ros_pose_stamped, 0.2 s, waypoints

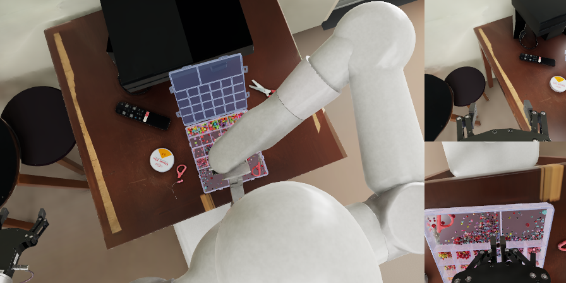R 213 -14 36, 0 -1 -100, 9 100 -1, 5. L 256 433 284, 75 -30 -59, -37 -93 -1, 71. Camera 132 61 1108, 15 -6 -99, -36 -93 0
right_pose: {position: {x: 0.2128, y: -0.0141, z: 0.0364}, orientation: {x: -0.044, y: -0.999, z: 0.003, w: 0.002}}
right_gripper: {position: 0.0050}
left_pose: {position: {x: 0.2561, y: 0.4333, z: 0.2838}, orientation: {x: 0.874, y: -0.172, z: 0.448, w: 0.082}}
left_gripper: {position: 0.0706}

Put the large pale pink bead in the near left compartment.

right_pose: {position: {x: 0.2084, y: 0.0122, z: 0.0306}, orientation: {x: -0.037, y: -0.999, z: 0.000, w: 0.000}}
right_gripper: {position: 0.0000}
